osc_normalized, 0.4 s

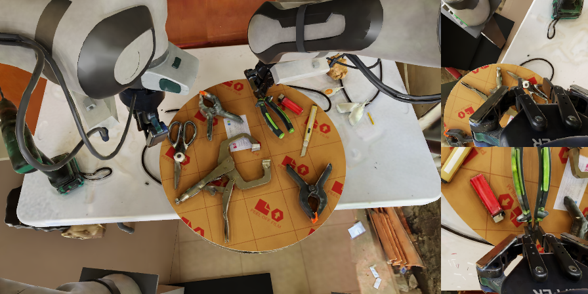R 561 -18 112, -11 20 -97, -45 86 23, 20. L 335 214 267, -16 18 -97, 79 61 -2, 41. Camera 93 21 763, 41 8 -91, 9 -100 -5

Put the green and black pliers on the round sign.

[0.002, -0.003, -0.040, 0.000, 0.000, 0.000, 0.99, 0.021, 0.267, 0.046, 0.000, 0.000, 0.000, 0.07]
